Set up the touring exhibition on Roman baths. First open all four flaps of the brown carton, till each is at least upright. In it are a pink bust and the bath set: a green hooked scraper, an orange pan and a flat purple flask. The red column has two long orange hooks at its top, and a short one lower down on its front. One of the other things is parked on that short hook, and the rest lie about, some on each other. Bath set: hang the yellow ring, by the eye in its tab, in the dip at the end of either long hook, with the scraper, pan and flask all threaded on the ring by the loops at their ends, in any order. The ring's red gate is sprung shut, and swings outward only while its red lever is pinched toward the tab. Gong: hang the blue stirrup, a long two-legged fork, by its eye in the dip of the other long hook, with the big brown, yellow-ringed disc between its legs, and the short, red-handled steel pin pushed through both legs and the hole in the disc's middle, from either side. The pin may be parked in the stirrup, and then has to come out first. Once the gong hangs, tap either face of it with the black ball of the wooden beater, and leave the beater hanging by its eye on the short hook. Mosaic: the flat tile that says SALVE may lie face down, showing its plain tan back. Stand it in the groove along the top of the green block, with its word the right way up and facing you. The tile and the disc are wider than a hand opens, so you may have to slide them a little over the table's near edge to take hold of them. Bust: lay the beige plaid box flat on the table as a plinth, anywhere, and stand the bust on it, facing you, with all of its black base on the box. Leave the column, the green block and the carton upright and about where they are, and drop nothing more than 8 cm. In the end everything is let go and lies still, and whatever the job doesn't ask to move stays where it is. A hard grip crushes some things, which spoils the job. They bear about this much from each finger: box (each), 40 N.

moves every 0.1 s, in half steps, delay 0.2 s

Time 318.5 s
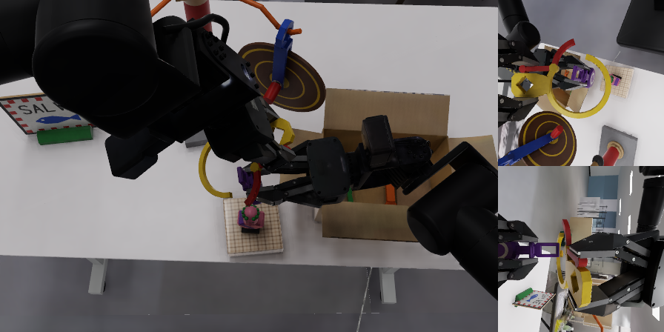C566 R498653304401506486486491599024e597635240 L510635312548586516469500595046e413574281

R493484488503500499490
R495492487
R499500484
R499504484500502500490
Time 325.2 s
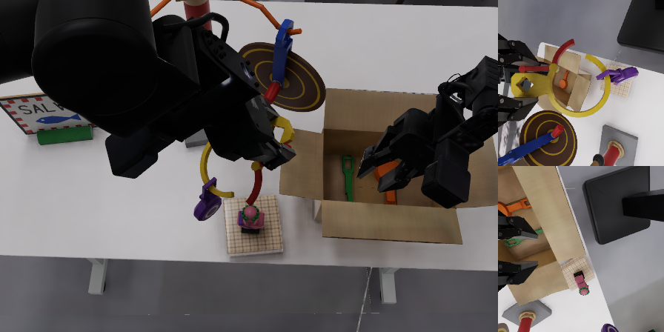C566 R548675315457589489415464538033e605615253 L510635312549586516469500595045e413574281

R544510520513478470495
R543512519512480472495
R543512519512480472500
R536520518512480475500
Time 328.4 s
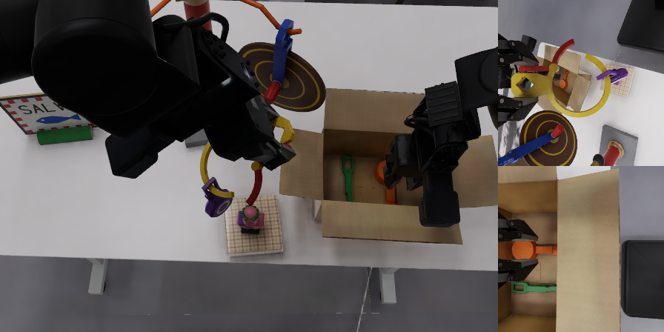C566 R566699322499600500400499505027e594614262 L510635312549586516469500595045e413574281

hold
hold
hold
hold
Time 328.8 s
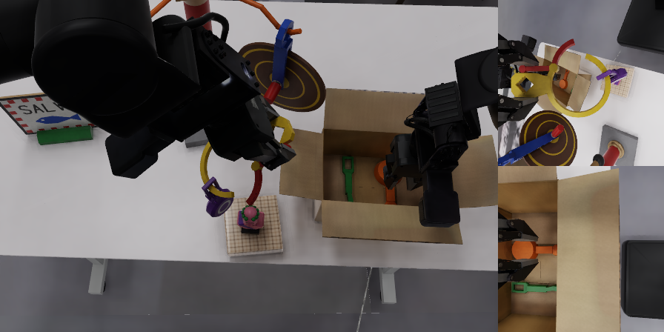C566 R566699322499600500400499505027e594614262 L510635312549586516469500595045e413574281

hold
hold
hold
hold
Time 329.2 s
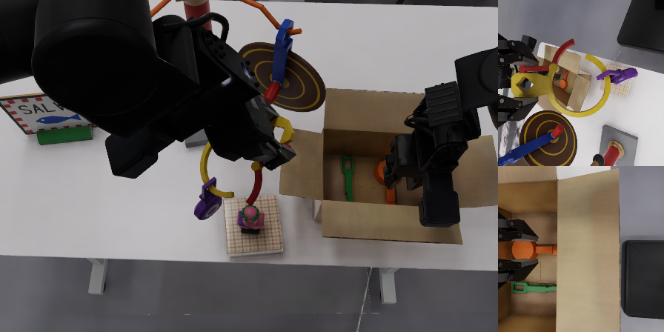C566 R566699322499600500400499505027e594614262 L510635312549586516469500595045e413574281

hold
hold
hold
hold
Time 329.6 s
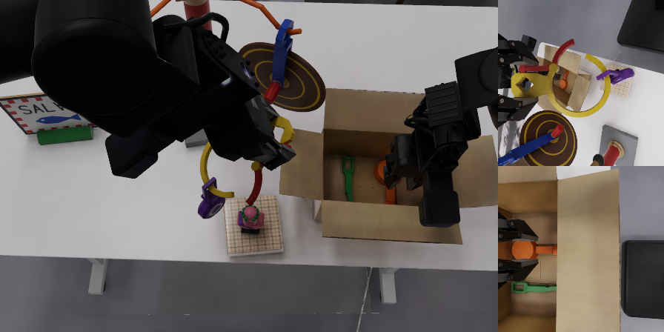C566 R566699322499600500400499505027e594614262 L510635312549586516469500595045e413574281

hold
hold
hold
hold
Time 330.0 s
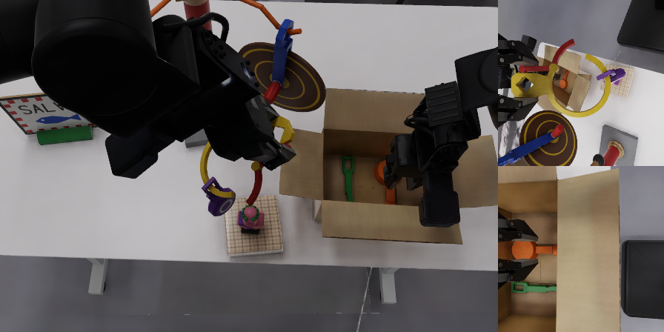C566 R566699322499600500400499505027e594614262 L510635312549586516469500595045e413574281

hold
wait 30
R499522502
R501544503499500497500
R497552501
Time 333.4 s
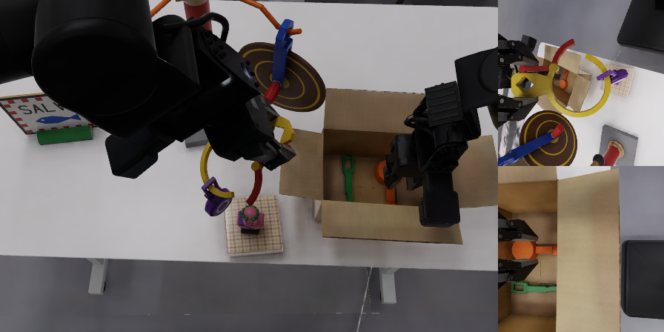C566 R566700323499600500400499505027e593614262 L510635312549586516469500595045e413574281

R497550501498502499500
R499538502
R501526503
R499518504
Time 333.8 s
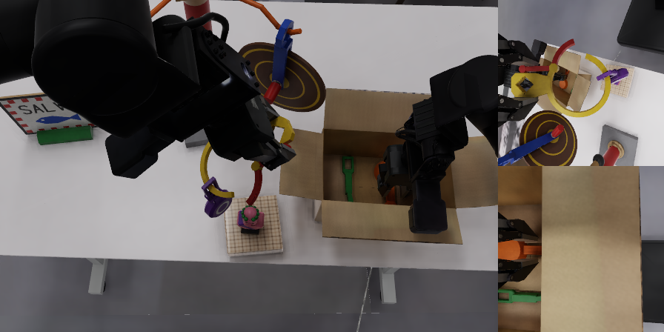C566 R566710322500600499400500506027e588615264 L510635312549586516469500595045e413574281

R501518503
R499510502500500500473
R499500502500500500473
R502498501501500498485
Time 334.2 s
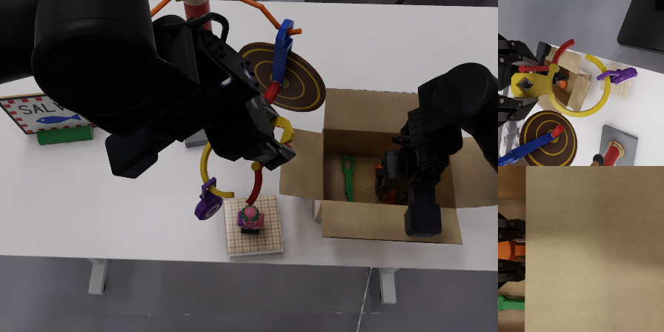C566 R566714323500600499400500506021e584616265 L510635312549586516469500595045e413574281

R500500500500500500486
R497500501502500501486
R499500502500500500486
R499470502
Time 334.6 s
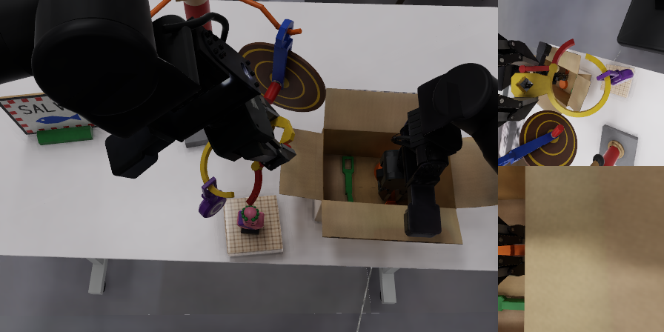C566 R566714323501600500400501506015e585616265 L510635312549586516469500595045e413574281

R500440500
R499424504
R499426502
R498458503
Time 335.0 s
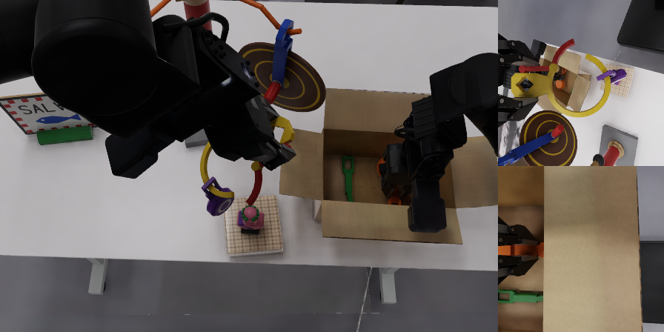C566 R567705323501600499400501507015e589615264 L510635312549586516469500595045e413574281

R501488503
hold
hold
hold
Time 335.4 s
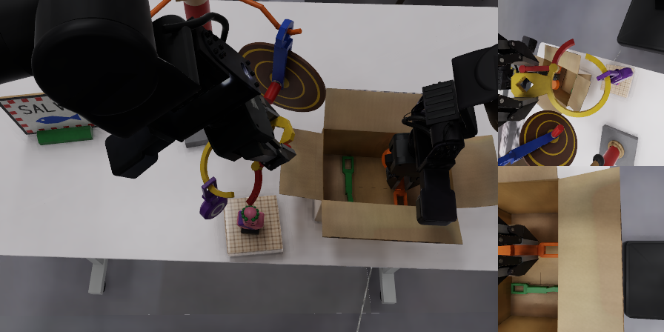C566 R566700323501600499400501506015e593614263 L510635312549586516469500595045e413574281

hold
hold
hold
hold
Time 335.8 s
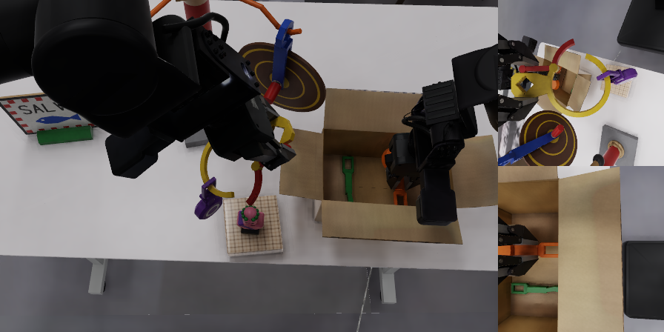C566 R566699323501600499400501506015e593614263 L510635312549586516469500595045e413574281

hold
hold
hold
hold
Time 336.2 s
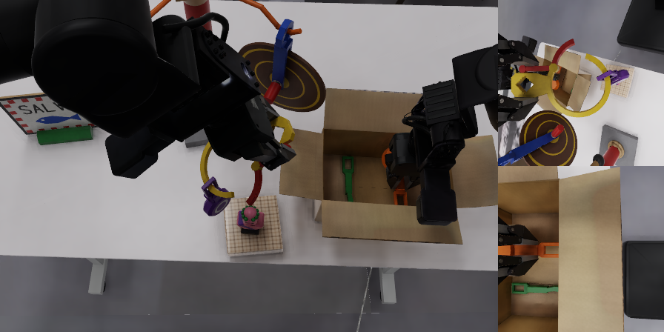C566 R566699323501600499400501506015e593614263 L510635312549586516469500595045e413574281

hold
hold
hold
hold
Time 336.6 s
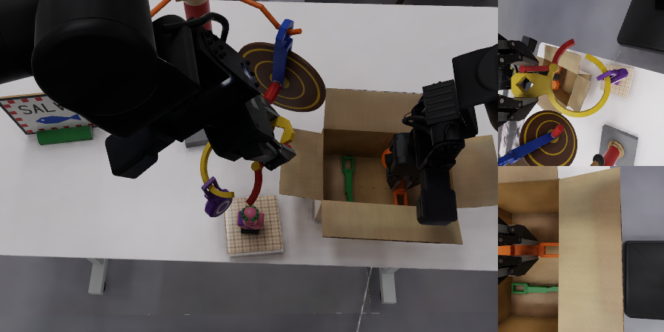C566 R566699323501600499400501506015e593614263 L510635312549586516469500595045e413574281

hold
hold
hold
hold
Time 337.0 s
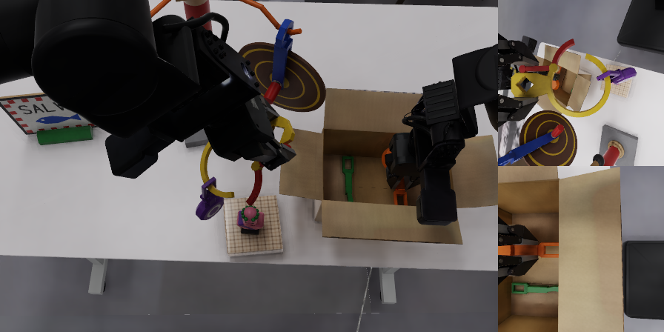C566 R566699323500600499400501506015e593614263 L510635312549586516469500595045e413574281

hold
hold
hold
hold
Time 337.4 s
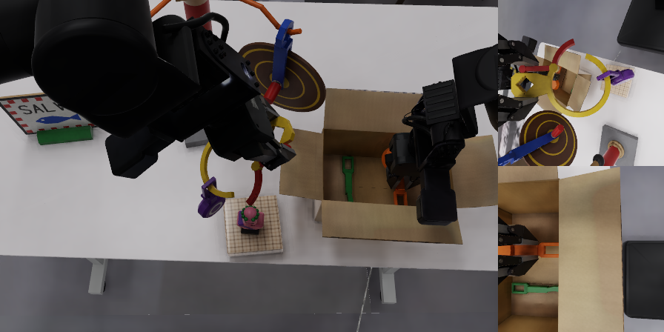C566 R566699323500600499400501506015e593614263 L510635312549586516469500595045e413574281

hold
hold
hold
hold
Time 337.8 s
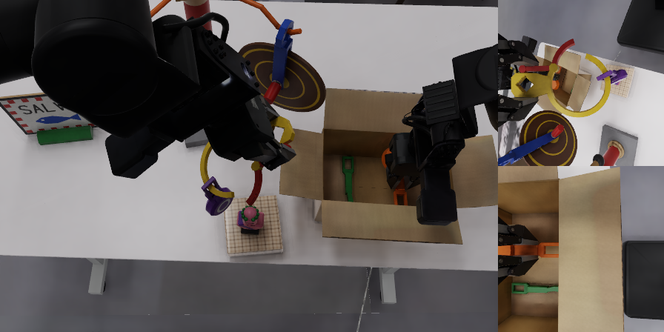C566 R566699323501600499400501506015e593614263 L510635312549586516469500595045e413574281

hold
hold
hold
hold
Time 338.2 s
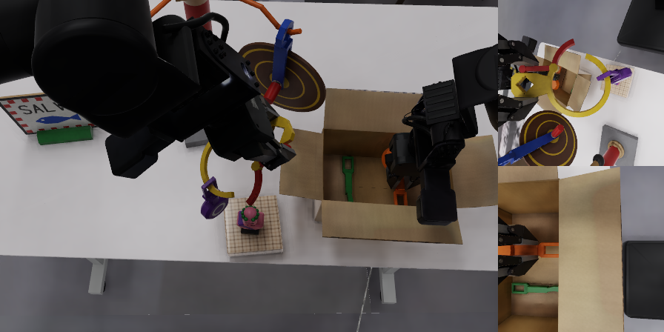C566 R566699323501600499400501506015e594613263 L510635312549586516469500595045e413574281

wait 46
R498460499
R499422497
R492424497500504510490
R485442494499510516490
R481464489494516520490
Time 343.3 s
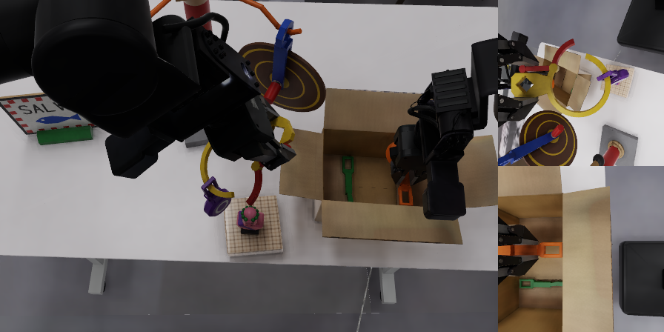C566 R565688322498600499400498508015e597612261 L510635312549586516469500595045e413574281

R475478483492518526490
R472484481491520528490
R470486480490520529490
R466486479488520528490
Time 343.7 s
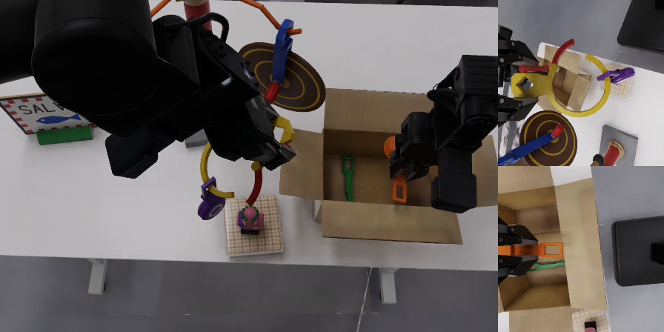C566 R560681319479598495404481521015e602613257 L510635312549586516469500595045e413574281

R466486479485522529490
R463484480485522529490
R461482479485522526490
R457480478482522526490
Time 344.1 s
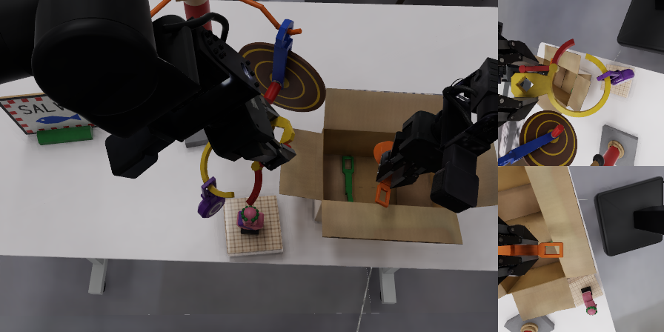C566 R553678316460591491413466536015e605615253 L510635312549586516469500595045e413574281

R454480478482520526490
R456482480480520525490
R452482482479520524490
R449486482477520523490
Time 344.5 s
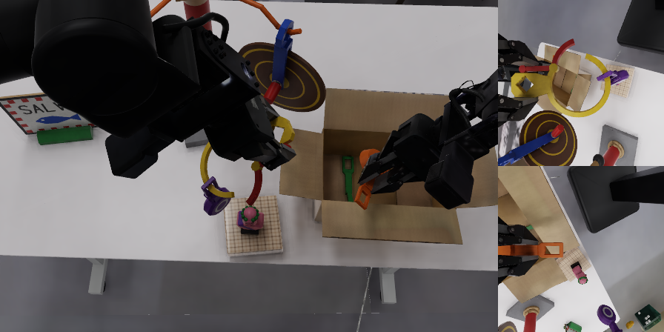C566 R544673312442580488428456554015e608618248 L510635312549586516469500595045e413574281

R446488483476520525490
R448490484476518525490
R447492486475518522490
R440492488474516521490
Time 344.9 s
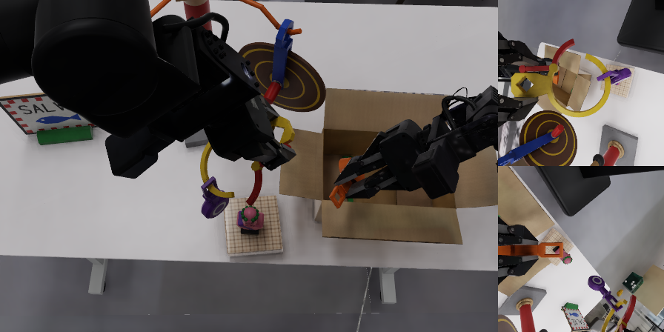C566 R534669309426566485446456572015e608622244 L510635312549586516469500595045e413574281

R440490488473516522490e480532484
R439488490473516522490e479532485
R440486488473516522490
R441484491471514521490
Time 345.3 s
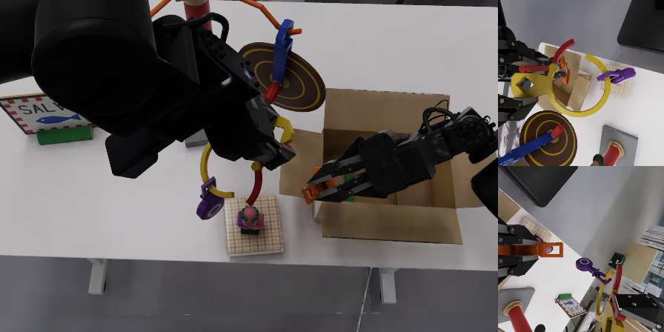C566 R523667307415551484463464586015e605627242 L510635312549586516469500595045e413574281

R441482494469512520490
R441480494472512520490
R442476492475510519490
R449470489481508514490
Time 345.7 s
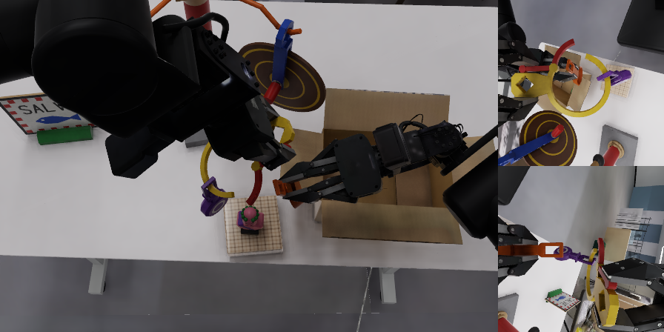C566 R511664306407534484477480595015e602632240 L510635312549586516469500595045e413574281

R452464492486506510490
R461454490494502505490
R464448490
R480466486
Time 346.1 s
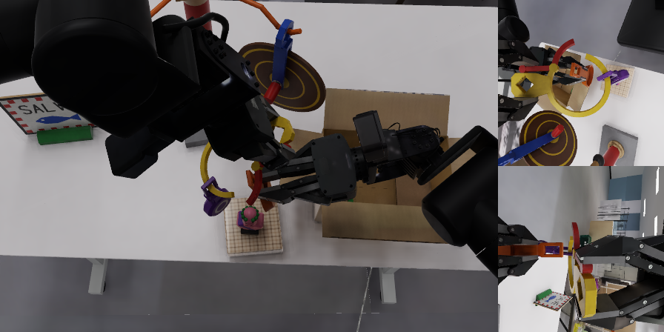C566 R501657304404524486483491598015e600634239 L510635312549586516469500595045e413574281

R495488487
R502504487
R500504486500502500490e502510482
R500502486e504510481
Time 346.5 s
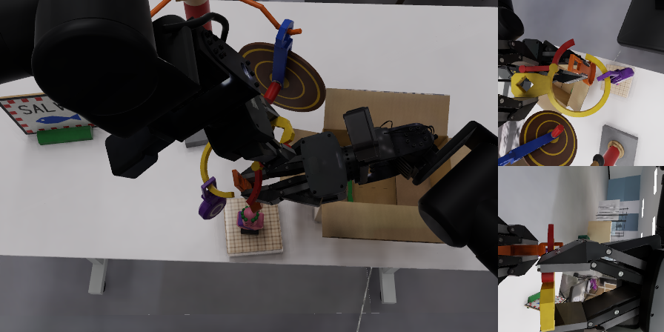C566 R498652302404523486483490598015e601633239 L510635312549586516469500595045e413574281

R500502486
R501502491
R501502496
hold
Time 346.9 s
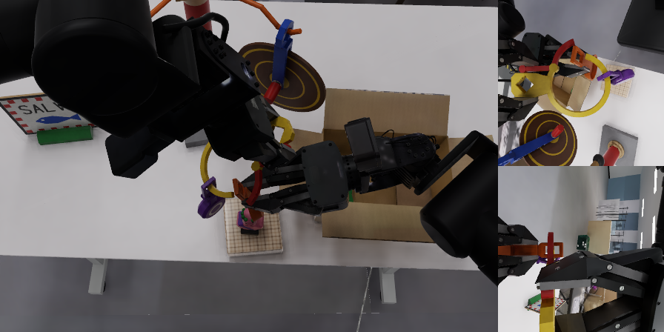C566 R498653299404523486484491598015e602634236 L510635312549586516469500595045e413574281

hold
hold
hold
hold
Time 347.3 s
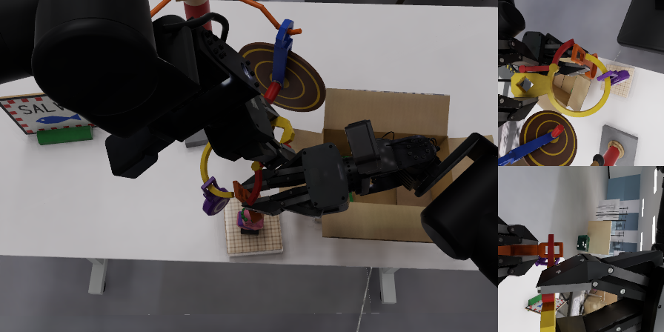C566 R498653299404523486484491598015e602634236 L510635312549586516469500595045e413574281

hold
hold
hold
hold
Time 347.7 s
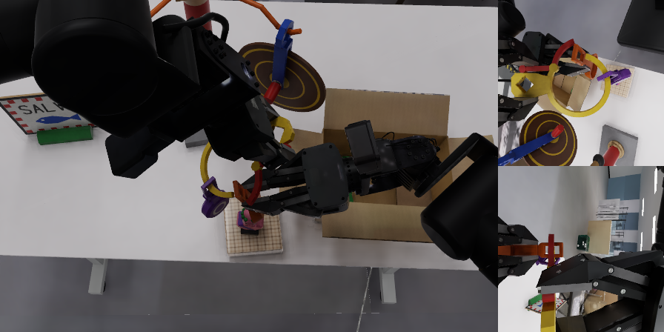C566 R498653299404523487484490598015e602634236 L510635312549586516469500595045e413574281

hold
hold
hold
hold
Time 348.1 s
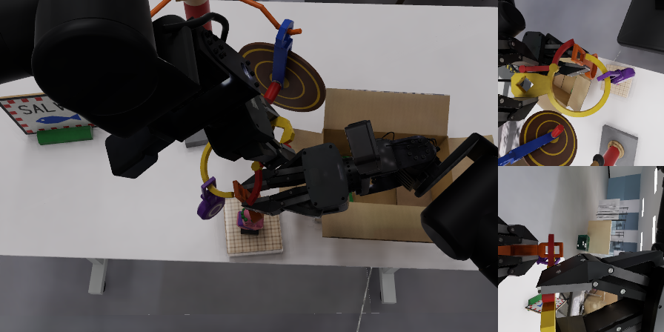C566 R498653299404523487484490598015e602634236 L510635312549586516469500595045e413574281

hold
hold
hold
hold
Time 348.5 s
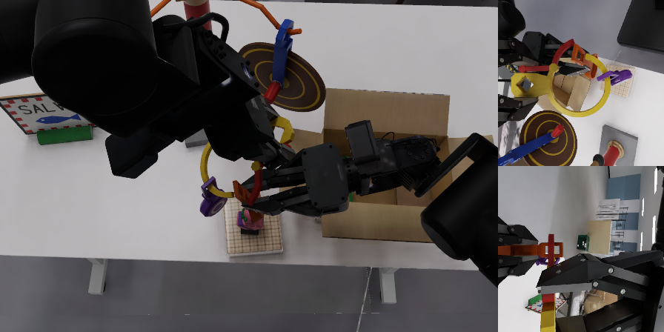C566 R498653299404523487484490598015e602634236 L510635312549586516469500595045e413574281

hold
hold
hold
hold
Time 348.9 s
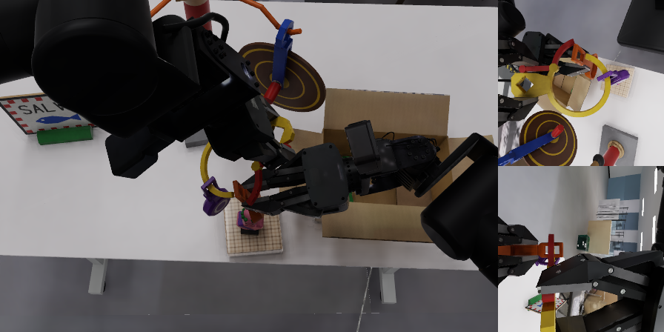C566 R498653299404523487484490598015e602634236 L510635312549586516469500595045e413574281

hold
hold
hold
hold
